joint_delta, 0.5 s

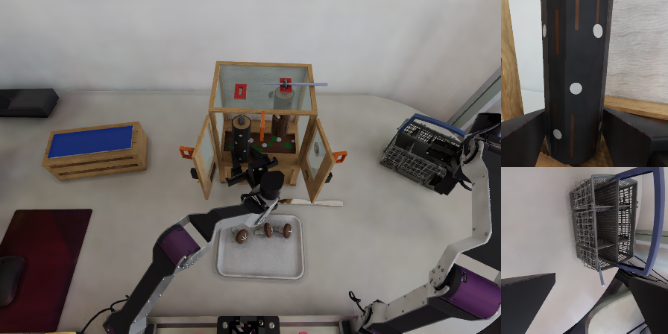R joints -29 100 91 -45 10 -79, 374 -550 237, 39 -46 -80, 60 -54 59, 81. L joints -47 139 87 49 -73 -2, 483 20 162, 89 46 -1, 46 -89 -3, 52. Camera 5 1 848, 52 -1 -85, -1 -100 1

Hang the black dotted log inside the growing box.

R475621594503601425501 L525540569470524512459
